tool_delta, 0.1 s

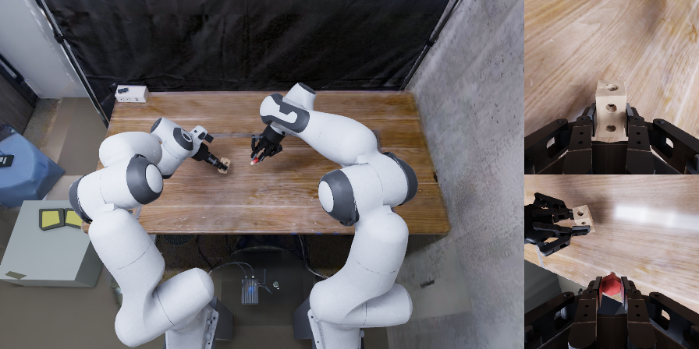R -20 1065 636, -50 81 -30, 86 52 -2, 22. L -173 1185 664, 63 78 -7, 54 -49 -68, 28. Camera 1246, 0 89 46, 100 0 0

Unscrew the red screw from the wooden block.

R504485503519494491479 L484492474505482477472
